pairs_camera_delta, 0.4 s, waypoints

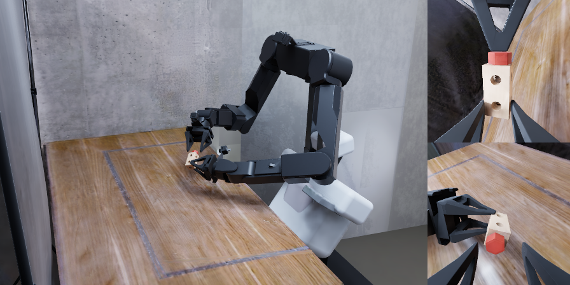R -74 25 1912, -23 77 -60, -95 -3 32, 52. L -73 86 1860, -88 -14 46, 28 62 73, 31. Camera 824, 0 -94 -34

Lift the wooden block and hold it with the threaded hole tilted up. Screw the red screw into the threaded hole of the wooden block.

R: position x=+2 y=-1 z=-1 rotation rx=-0.4 ry=+0.0 rz=-0.7 grip=+2 | L: grip=-31
